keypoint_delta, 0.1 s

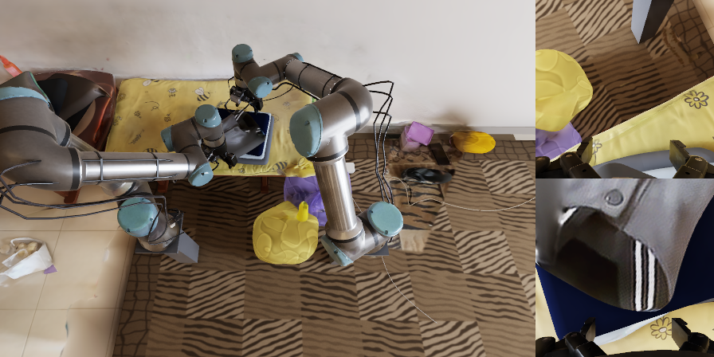R -91 1024 824, -1 100 1, -89 -1 45, 87. L -188 1030 557, 0 100 0, -88 0 48, 87. Camera 1168, 0 91 42, 100 0 0

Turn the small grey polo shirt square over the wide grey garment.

R494509488496499501504500497 L506505511500500500500501500
